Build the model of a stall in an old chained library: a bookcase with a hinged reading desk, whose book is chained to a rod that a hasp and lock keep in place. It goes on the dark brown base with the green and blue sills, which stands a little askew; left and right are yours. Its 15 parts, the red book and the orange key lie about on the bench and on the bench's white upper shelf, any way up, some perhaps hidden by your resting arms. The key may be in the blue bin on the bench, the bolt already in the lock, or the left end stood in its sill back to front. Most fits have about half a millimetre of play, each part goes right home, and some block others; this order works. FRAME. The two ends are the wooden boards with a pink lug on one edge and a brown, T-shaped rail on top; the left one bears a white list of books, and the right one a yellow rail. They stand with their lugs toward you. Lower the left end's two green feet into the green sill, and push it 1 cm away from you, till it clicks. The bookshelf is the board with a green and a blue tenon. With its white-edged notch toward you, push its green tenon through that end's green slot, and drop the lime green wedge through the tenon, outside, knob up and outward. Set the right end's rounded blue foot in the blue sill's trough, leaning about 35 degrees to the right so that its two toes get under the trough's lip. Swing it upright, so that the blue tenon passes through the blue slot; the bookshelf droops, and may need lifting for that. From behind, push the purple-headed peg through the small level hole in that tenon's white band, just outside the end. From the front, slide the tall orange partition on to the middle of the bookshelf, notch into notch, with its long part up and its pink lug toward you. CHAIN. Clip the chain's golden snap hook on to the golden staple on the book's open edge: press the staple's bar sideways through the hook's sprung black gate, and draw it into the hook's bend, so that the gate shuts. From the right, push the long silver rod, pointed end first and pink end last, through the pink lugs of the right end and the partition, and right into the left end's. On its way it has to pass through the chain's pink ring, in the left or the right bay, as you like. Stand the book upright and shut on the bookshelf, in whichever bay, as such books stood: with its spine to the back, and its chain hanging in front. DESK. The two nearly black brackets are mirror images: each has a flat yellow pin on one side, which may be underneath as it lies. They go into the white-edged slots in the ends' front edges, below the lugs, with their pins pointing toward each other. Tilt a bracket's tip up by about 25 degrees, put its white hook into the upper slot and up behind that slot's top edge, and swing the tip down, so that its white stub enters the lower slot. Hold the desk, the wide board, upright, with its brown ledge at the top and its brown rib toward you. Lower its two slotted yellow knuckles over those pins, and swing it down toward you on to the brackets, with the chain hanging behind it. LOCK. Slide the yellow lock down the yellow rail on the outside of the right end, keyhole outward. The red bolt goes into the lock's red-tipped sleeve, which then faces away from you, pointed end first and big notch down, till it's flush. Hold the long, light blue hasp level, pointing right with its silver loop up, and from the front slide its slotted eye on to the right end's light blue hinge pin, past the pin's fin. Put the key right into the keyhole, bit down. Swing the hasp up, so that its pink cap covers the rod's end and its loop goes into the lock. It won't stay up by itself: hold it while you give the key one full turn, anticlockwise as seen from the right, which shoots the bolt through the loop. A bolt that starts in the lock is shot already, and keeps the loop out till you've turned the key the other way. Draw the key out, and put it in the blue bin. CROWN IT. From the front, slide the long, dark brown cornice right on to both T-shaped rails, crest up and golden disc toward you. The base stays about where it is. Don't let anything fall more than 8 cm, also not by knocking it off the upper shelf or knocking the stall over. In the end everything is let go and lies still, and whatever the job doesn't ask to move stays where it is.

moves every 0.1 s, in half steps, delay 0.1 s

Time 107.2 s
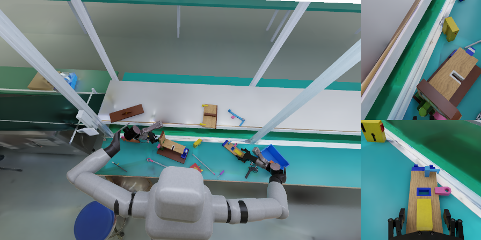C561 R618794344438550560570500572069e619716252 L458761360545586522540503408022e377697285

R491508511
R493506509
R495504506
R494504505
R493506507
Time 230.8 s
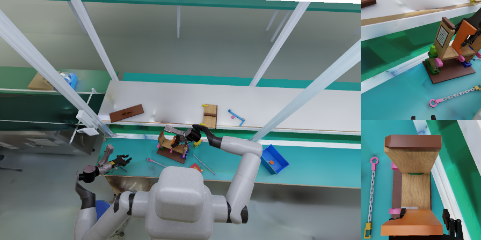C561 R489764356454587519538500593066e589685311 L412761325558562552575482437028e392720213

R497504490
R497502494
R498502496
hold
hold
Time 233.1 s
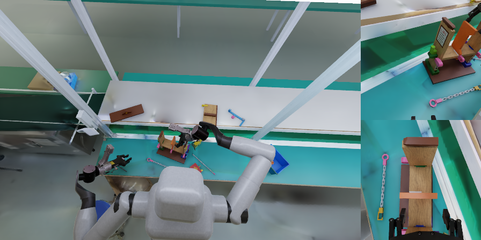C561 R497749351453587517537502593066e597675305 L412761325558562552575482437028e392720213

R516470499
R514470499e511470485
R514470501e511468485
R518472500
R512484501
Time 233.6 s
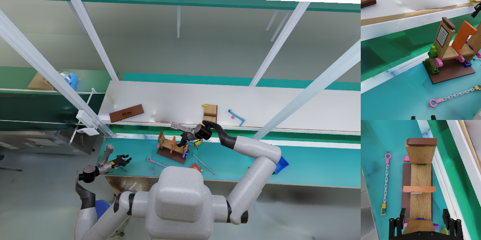C561 R500742350453587517537502593066e600670302 L412761325558562552575482437028e392720213

R512484499
R514476497
R516470499e510472481
R514470499e508468481
R518472500
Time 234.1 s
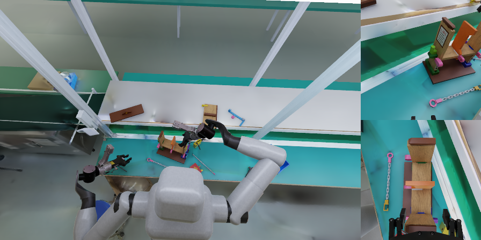C561 R503737348453587516537502593066e602667299 L412761325558562552575482437028e392720213

R516472499
R512484501
R504492502
R502496502e500488496
Re500488496
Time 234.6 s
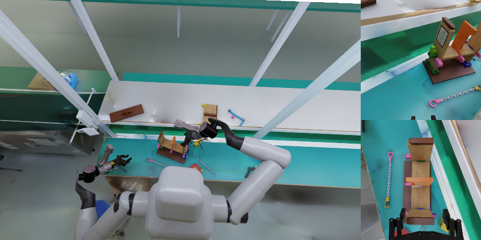C561 R505733348453587517537502593066e603664297 L412761325558562552575482437028e392720213

hold
hold
hold
R500500500502500500460
R500500500500500500460
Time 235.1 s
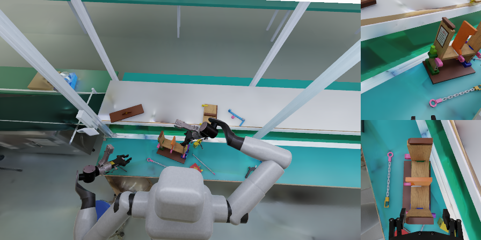C561 R505733348453587517537501593060e603663296 L412761325558562552575482437028e392720213

R500500502500500502467
R502500504500500500486
R502502500500500500495
hold
hold
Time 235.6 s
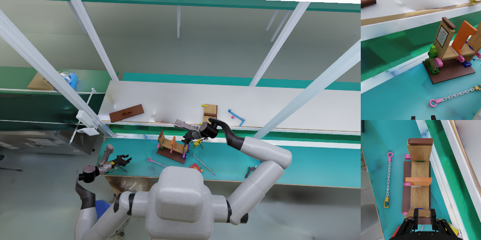C561 R505733348453587517537501593021e603663296 L412761325558562552575482437028e392720213

hold
R496500500500500502500e502504500
R486500499499498508500e504516502
R473500494496498518500e510530501
R463500493492498529500e516546501
R459498494491498535500e520560498
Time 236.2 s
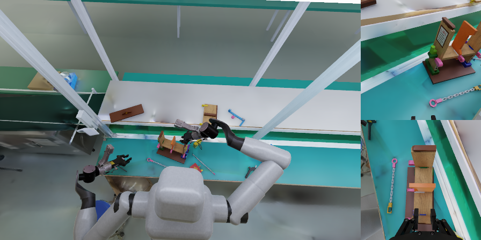C561 R501733347445582515535506593021e605667296 L412761325558562552575482437028e392720213

R460494497492500541500e522570494
R466492501492502545500e525578486
R478492504492504545500e526582478
R493492509494506547500e525584468
R507492513496508547500e526580458
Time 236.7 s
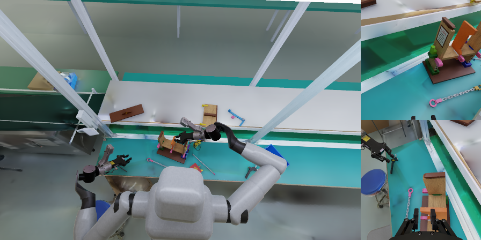C561 R492729348418555512529524593021e610685292 L412761325558562552575482437028e392720213

R525500516498512542500e526576448
R542506516501514538500e525568440
R555514511503514534500e524556434
R565520506504514528500e522546432
R570526502506514522500e520534432
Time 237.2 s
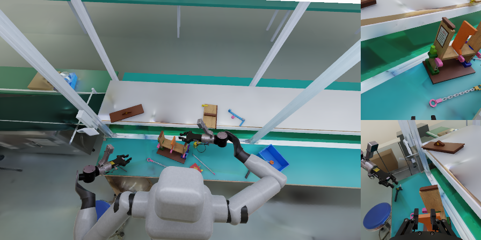C561 R501728351405522521528531591021e617701279 L412761325558562552575482437028e392720213

R572528496507512515500e518524434
R567532488507510511500e515516440
R561530485507510507500e513508447
R553530481506508503500e510502455
R543522482506504503500e509498465
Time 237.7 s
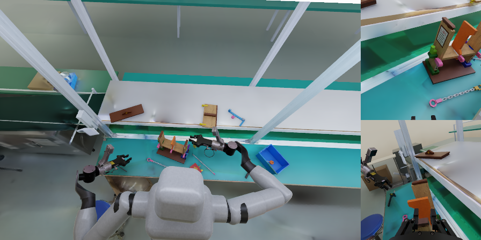C561 R517734349405509531532527591021e621706264 L412761325558562552575482437028e392720213

R531518485e506498475
R519512492502502500500e503498486
R508504497e501500492
hold
hold
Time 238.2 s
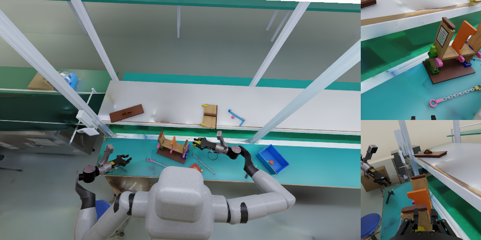C561 R523737347406507533533524591021e622706259 L412761325558562552575482437028e392720213

hold
hold
R502504500e500502498
R506516501502504498500e499506494
R514534503504508498500e499512488
R524552502504512498500e496518480
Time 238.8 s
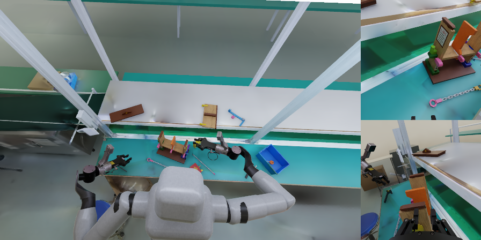C561 R524739347406507535535523591021e622707258 L412761325558562552575482437028e392720213

R534570499502516496500e496522472
R539582491502518496500e495524464
R546592480503520494500e492524459
R554600469501520492500e492524453
R558602457501520492500e491520447
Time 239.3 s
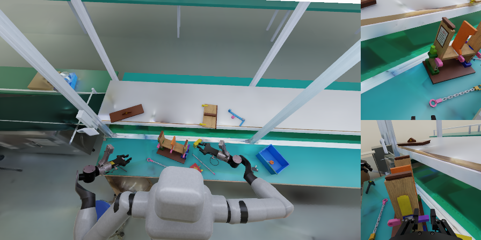C561 R534758345413510549550515585021e620712250 L412761325558562552575482437028e392720213

R563604444501520490500e491514443
R566602430499518488500e491508439
R567596420499518488500e490502437
R565586412499516486500e491496439
R560576406497512486500e491490441
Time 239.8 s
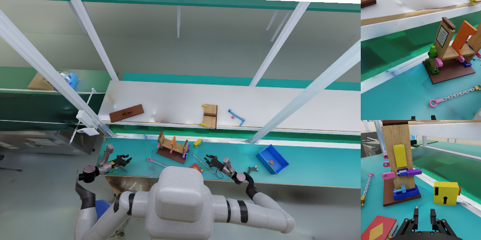C561 R550782329423516562564506577021e618715236 L412761325558562552575482437028e392720213

R556562409495510488500e491486447
R549552413495508490500e494484454
R540538426497506490500e495484464
R529528443497504492500e496486474
R517516466e497492484
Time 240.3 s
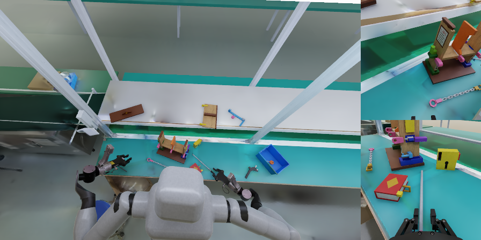C561 R562794309430525567569500573021e617711225 L412761325558562552575482437028e392720213

R507506485e497498492
R504500498
hold
hold
hold
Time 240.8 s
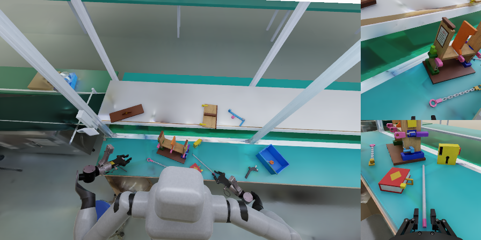C561 R563796306430526567569500572021e616711223 L412761325558562552575482437028e392720213

R489506513e494514499
R463518535e480540500
R453518542e478546502
R474506528e488526503
R493502511
hold
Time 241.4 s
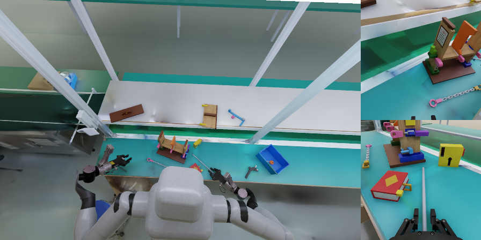C561 R557798312430526567569500572021e613717223 L412761325558562552575482437028e392720213

hold
hold
R498502500500502500479
R496502502500502500479
R494502501498500500490
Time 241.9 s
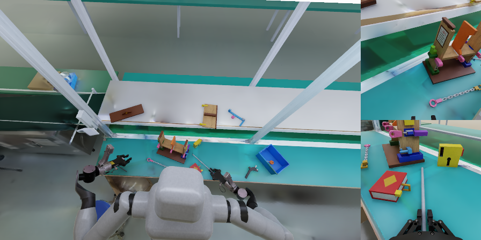C561 R557799313431526568570500571008e613718223 L412761325558562552575482437028e392720213

R496502500498500500494
R500502500500500500494
R500502498500500500494
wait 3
R498488502506496495494e502496500
R493454509521484488494e506488495
R487416515538470481494e507480493
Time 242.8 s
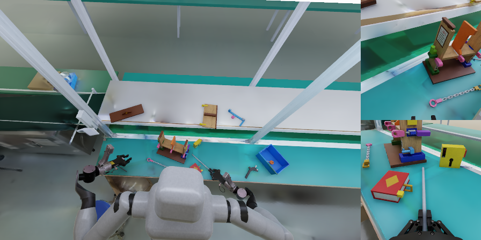C561 R556797312429525566567496574007e613717223 L412761325558562552575482437028e392720213

R487398513550462474494e509474491
R486404503550460470494e511470491
R490424495542464470494e509472493
R494450495526476480494e506482495
R498478498509490493494e502492498
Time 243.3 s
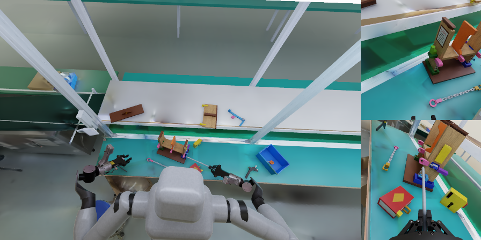C561 R552777313416522549535453581007e615712221 L412761325558562552575482437028e392720213

R500492500
R500494502
R500494502
R500496502
R500494502
R500496502
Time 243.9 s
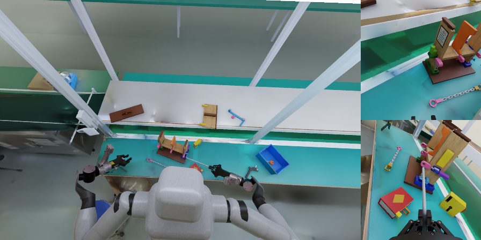C561 R552776312415523547532451581007e615711221 L412761325558562552575482437028e392720213

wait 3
R496498502
R492498505
R488498505
R488500503
R492500501
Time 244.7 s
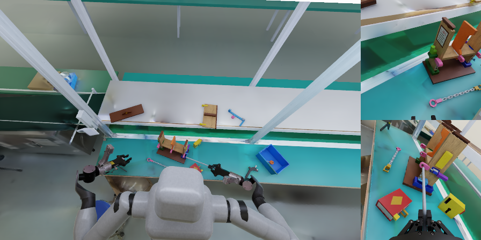C561 R551775313415523547532451581007e615711221 L412761325558562552575482437028e392720213

R494500503500500498494
R492502503
R494500503
R494500503
R492500501
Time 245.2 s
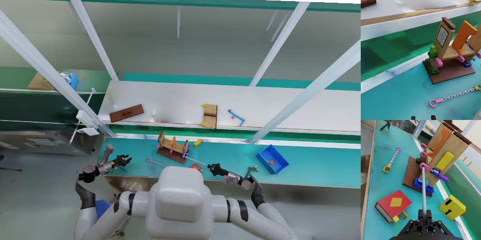C561 R549775314415524547531450581007e615712221 L412761325558562552575482437028e392720213

R492500501
R492502503
R492502503
R492502501
R494502501
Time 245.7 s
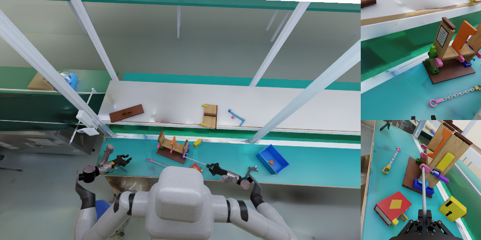C561 R548775315415524547531450581007e615713221 L412761325558562552575482437028e392720213

R494500503
R494500503
R494500503
R494500503
R494502503
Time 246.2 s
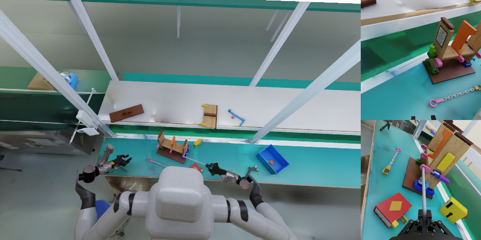C561 R547775315415524547531450581007e615713221 L412761325558562552575482437028e392720213

R494502503
R496500502
hold
hold
hold
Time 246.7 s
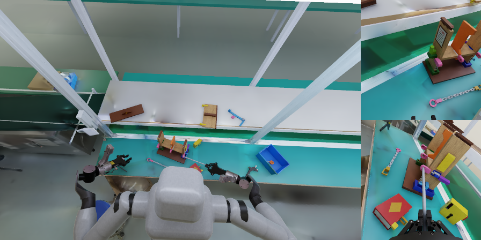C561 R546775315415523547531450581006e614714221 L412761325558562552575482437028e392720213

hold
R488502505
R477502510
R473500510
R477498510
R477498510
R473500510
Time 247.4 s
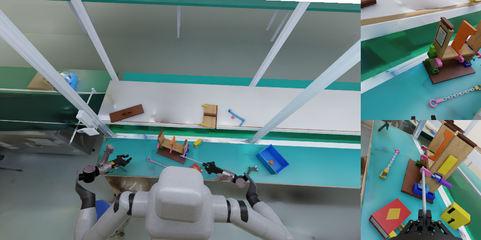C561 R541775317415524547531451581006e613717222 L412761325558562552575482437028e392720213

R471500511
R477498508
R477498508
R475500510
R475500510
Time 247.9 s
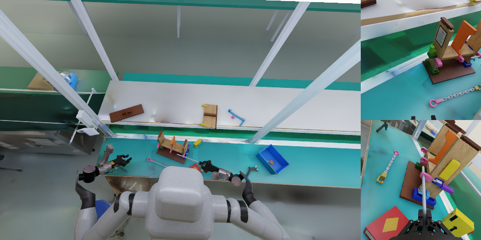C561 R534775320415524547531451581006e611721223 L412761325558562552575482437028e392720213

R477498510
R486498505
R486500505
R484500505
R483498508
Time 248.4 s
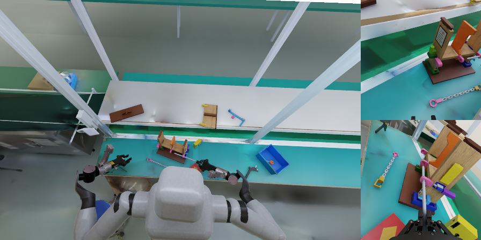C561 R530775322415524547531451581006e609724224 L412761325558562552575482437028e392720213

R484500505
R486500505500500498494
R488500505
R490500505
R492500503
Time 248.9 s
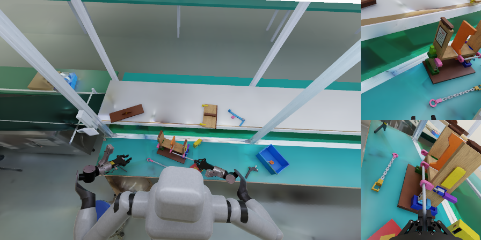C561 R526775323415524547531450581007e608726224 L412761325558562552575482437028e392720213

R492500503
R492500503
R492500503
R494500503
R494500503
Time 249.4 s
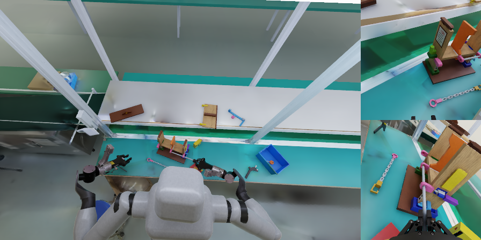C561 R524775324415524547531450581007e607728225 L412761325558562552575482437028e392720213

R494500503
R494500503
R494500503
R494500503
R494500503
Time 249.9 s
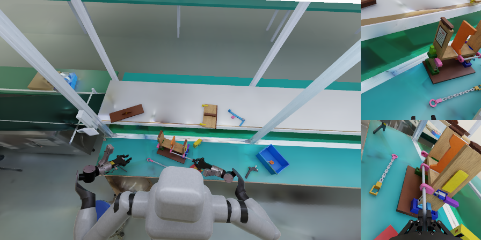C561 R523775324415524547531450581007e606728225 L412761325558562552575482437028e392720213

R494500503
R494500503
R494500503
R494500503
R496500502
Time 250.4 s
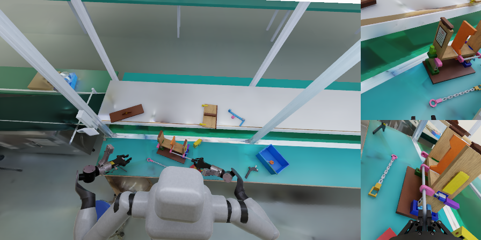C561 R522775325415524547531450581007e606730226 L412761325558562552575482437028e392720213

hold
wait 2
R488502505
R481502508
R479500508
R481500508
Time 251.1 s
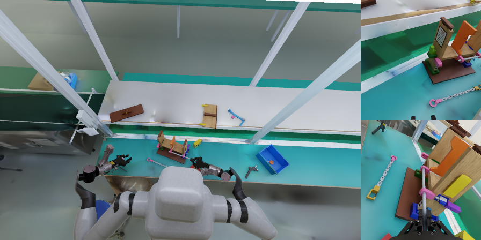C561 R519775326415524547531450581007e604731226 L412761325558562552575482437028e392720213

R483500508
R485500507
R486500505
R486500505500502500494
R488500505
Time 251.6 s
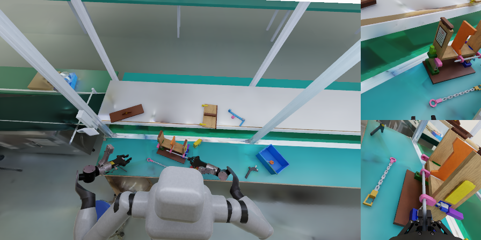C561 R515775327415524547531450581007e602734228 L412761325558562552575482437028e392720213

R490500505
R492500505
R492500505
R492500503
R494502503
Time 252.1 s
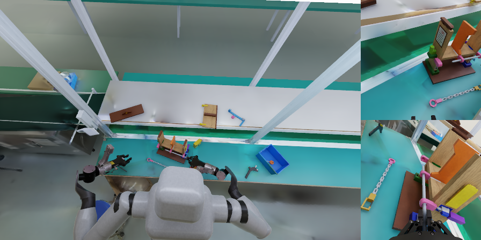C561 R512775328416524548532450581007e601736228 L412761325558562552575482437028e392720213

R494502503
R494500503
R494500503
R494502503498500498494
R494502503
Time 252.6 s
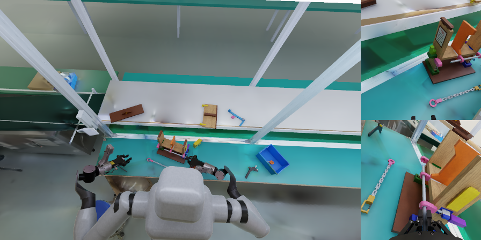C561 R511775329416525548532451581007e600737229 L412761325558562552575482437028e392720213

R494500503
R496502502
R496502502
R494502503
R494502503
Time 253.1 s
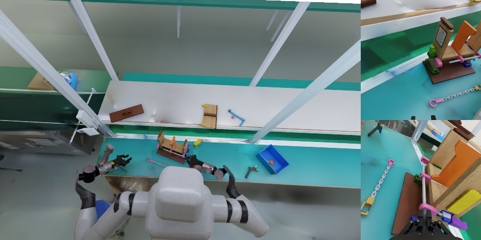C561 R509775329416525548531451581007e599738229 L412761325558562552575482437028e392720213

R496502502
hold
hold
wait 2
R500500500500500500520
R500500500500500500520
